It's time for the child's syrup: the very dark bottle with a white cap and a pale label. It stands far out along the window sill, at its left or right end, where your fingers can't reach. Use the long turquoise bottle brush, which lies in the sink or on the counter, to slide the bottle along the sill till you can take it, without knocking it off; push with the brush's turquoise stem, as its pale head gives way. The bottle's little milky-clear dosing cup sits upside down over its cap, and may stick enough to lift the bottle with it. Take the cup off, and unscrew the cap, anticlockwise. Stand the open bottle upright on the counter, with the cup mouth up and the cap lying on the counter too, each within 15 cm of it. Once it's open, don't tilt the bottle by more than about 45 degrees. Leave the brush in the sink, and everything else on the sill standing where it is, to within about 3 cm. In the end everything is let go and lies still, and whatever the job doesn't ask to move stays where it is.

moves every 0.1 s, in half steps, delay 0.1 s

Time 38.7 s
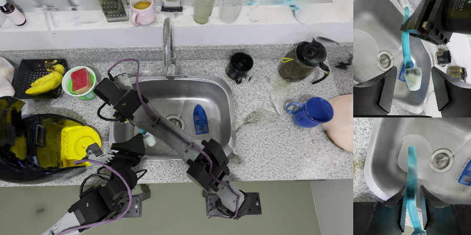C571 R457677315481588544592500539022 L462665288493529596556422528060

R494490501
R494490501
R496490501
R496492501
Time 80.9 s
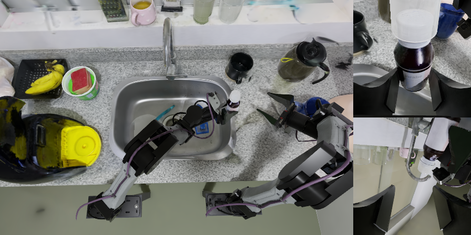C571 R577666321433538564440524424066 L560691326593491536534483407047

R520478499491514539500 L564446485508518482490
R506480501493508530500 L560450486506516482490
R504484499494506526500 L566450491506516482490
R504488499495504524500 L548456487503512487490
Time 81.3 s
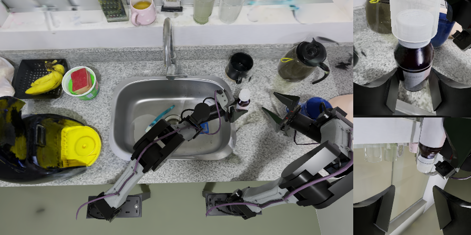C571 R581665321434533568433516427066 L569689327594484528526483405047

R503488497495504522500 L541462484502512489490
R504492499494504518500 L540460485504510489490
R504494499497502513500 L541458490505510486490
R502494500497502507500 L538460487504508489490
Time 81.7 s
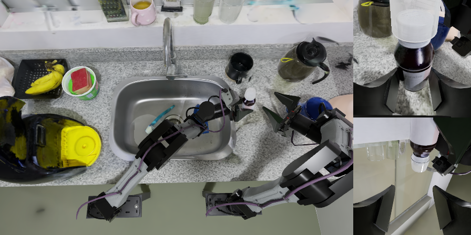C571 R581663321433529568431510428066 L574689327595481524521483404047

L536460485504508489490
L534458486504508489490
L534456486504508489490
L532458486504508489490
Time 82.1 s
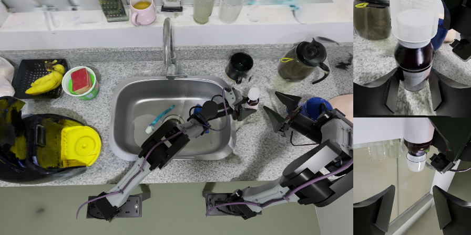C571 R581663321432527568431507428066 L577689327595480522518482403047

L525460486504506491490
L521460485504504491490
L517462486503504493490
L515460486504504491490
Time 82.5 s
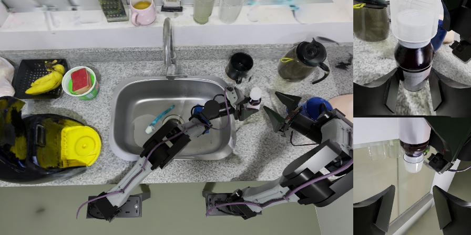C571 R581663321432527568431507428066 L579689327596479520517482403047

L515458486504504491490
L516456488504502491490
L514460489504502491490
L508468492504502493490
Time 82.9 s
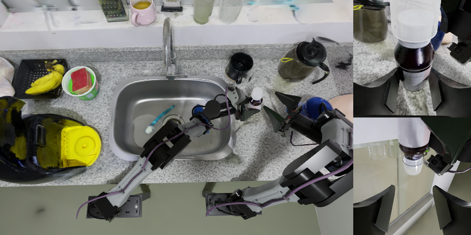C571 R581663321432527568431507428066 L580688326596478519515482403047

L501474498503500495490
L497478503
L497480503
L495480505
L497480503
L497480503
L497482503
L497482503
L497482503
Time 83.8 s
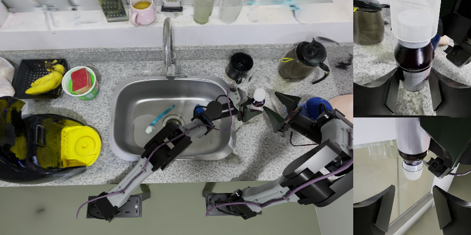C571 R581663321432527568431507428066 L582687325596477518514482403047

L497484503
L497486503
L499486502
L498490500
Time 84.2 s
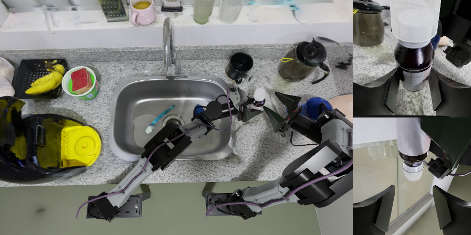C571 R581663321432528568431507428066 L582686325596477518514482403047

L498496500
hold
L498508500
L500510500
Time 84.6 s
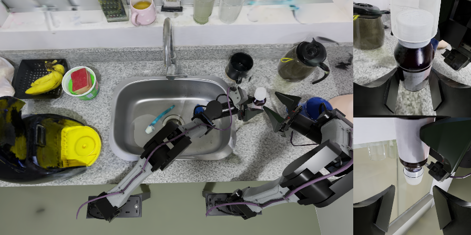C571 R581663321432528568431508428066 L582684325595475518514483402047

L500508502
L500504502
L500504502
L500504502
L500504502
L500504502
R485504514 L500504500
R475506526
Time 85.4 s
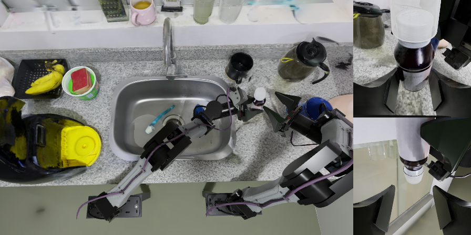C571 R581663321433528568431507428066 L581684325595476518514483403047

R469506534 L500504500
R477502532 L500504500
R483502531504500499494
R488504527502500500494
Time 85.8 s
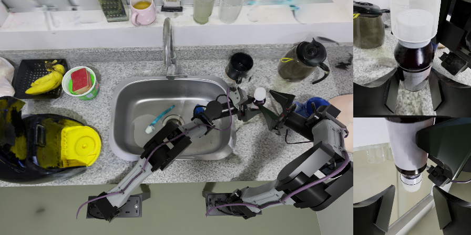C571 R577664324433528568430507429065 L581684325595476518514483403047

R486504526
R484502526
R485502522
R485502522 L500504500
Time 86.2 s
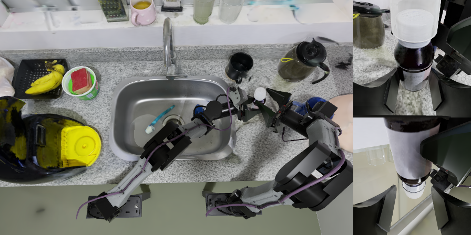C571 R575665327433528569430506429061 L581684325595476518514483403047

R485500522
R486500520
R491498514
R494498512
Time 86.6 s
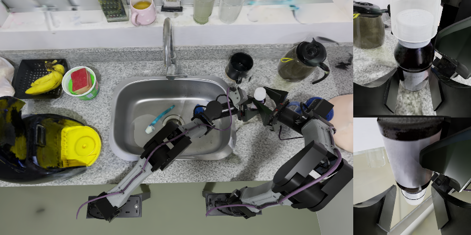C571 R573666328433528568430505429061 L581684325595476518514483403047

R496498507
R495498505
R493498506
R493498506
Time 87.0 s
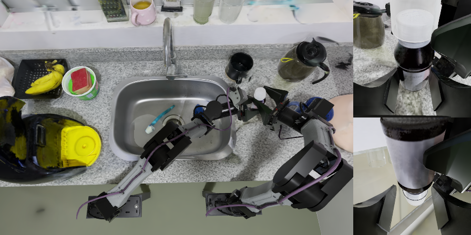C571 R574666329433528569429505429061 L581684325595476518514483403047

R495498503
R497498503
hold
hold
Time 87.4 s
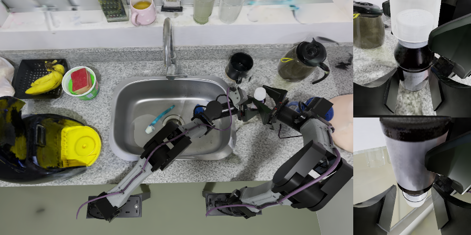C571 R573666329433528569430506429061 L581684325595476518514483403047

R500498500502500500468
R500500500502500500468
R500500500502500500480
R500500500500502500489
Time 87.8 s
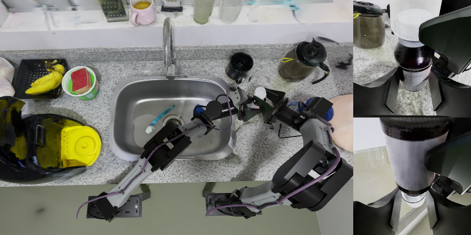C571 R573666330433528569430507429040 L581684325595476518514482403047

R500500500500502500489
R502500500500500500489
R499492502 L503510497
R497484503 L505520497
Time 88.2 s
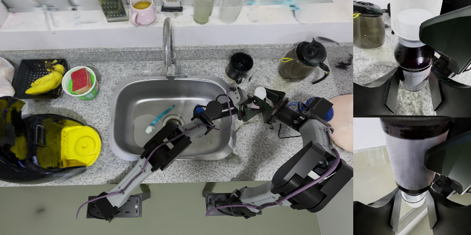C571 R573666329433527569430507429040 L581684325595476519514482403047

R495476505 L507526496
R493466506 L510536498
R495462505 L509542496
R496460507 L511550495
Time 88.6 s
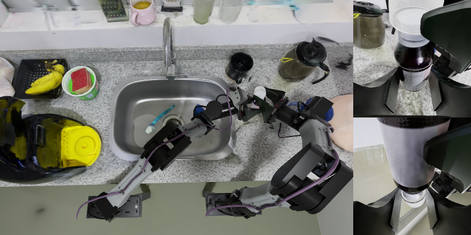C571 R572664330433527569430508429040 L581684325595476519514482403047

R514458491 L508556492503494505490
R529456473 L504554491506488509490
R525466474530488470490 L499550488507482513490
R517482477562476438490 L494552485506480517490
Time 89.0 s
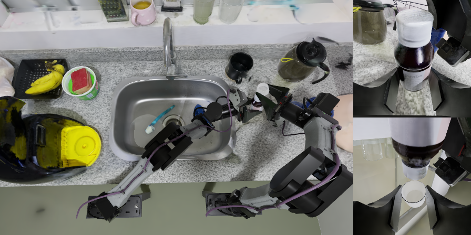C571 R573657329433528569431512429040 L581690325595479521518483403047

R501500485585464414490 L493534489508478517490
R500512492596458403490 L494508493511476514490
R501520494601456398490 L496486499515476513490
R503520495605454395490 L496476499517476510490
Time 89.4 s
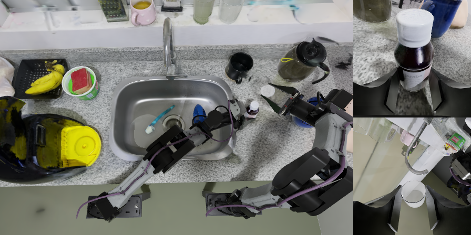C571 R575653327435528570458564436040 L579702322595490530528485405047

R501520498606454393490 L496480499515476513490
R500520500608452390490 L493492497513476513490
R500522500608452390490 L491502496512476516490
R500520500610452390490 L491506496510476518490
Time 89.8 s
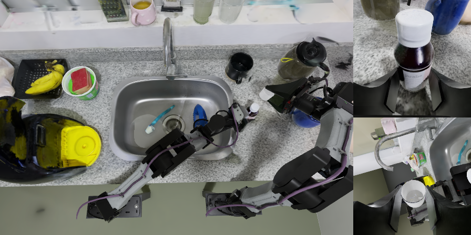C571 R574654326434527570515596477040 L578702321592495540539493408047

R504516501611454388490 L494496499509482512490
R502508501615454385490 L499482502508488506490
R502496500616454382490 L501476504506494501490
R500498500618454382490 L500476502506496499490
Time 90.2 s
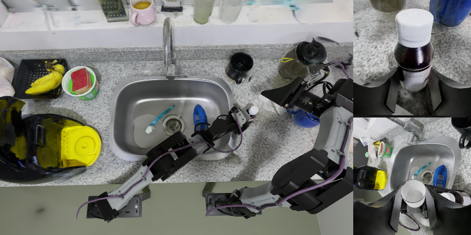C571 R574656326433526569561572533040 L577706320589500547547498412047

R517526494586472412490 L502476500
R535556490559492443490 L503476497
R550574486536506469490 L505476497
R560572486528514479490 L505480497
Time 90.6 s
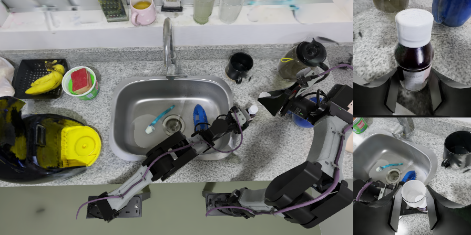C571 R574661323434526570575527561040 L576705321588500548548499412047

R563560489528518481490 L505488495
R559552490528518481490 L503498497
R557548491527516483490
R560546492527518485490
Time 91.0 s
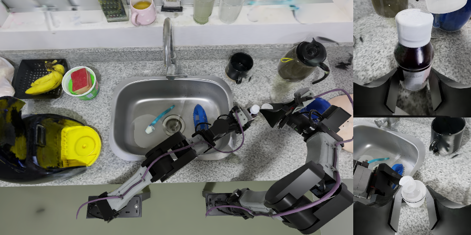C571 R582675319443525578582518554040 L577702321588499548548500412047

R557550491526518490490
R555556487525516492490
R557556489522516491490
R557562489521516493490
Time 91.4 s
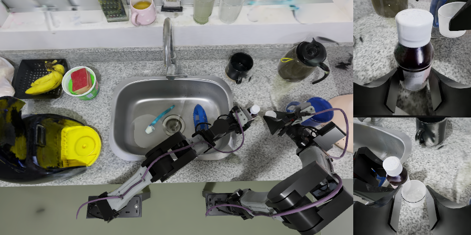C571 R589684315453520586588509546040 L577702321588499548548500412047

R539544493515510494490
R530542497513506495490
R525538500513502493490
R519550495510502498490
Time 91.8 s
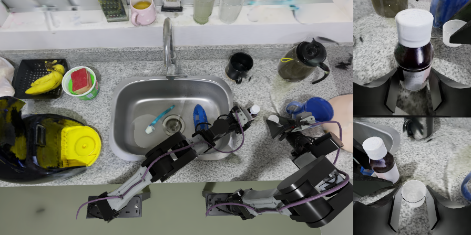C571 R595691314460516590592504540040 L577702321588499548548500412047

R513542493506502501490
R507534496
R506528499
R503536497
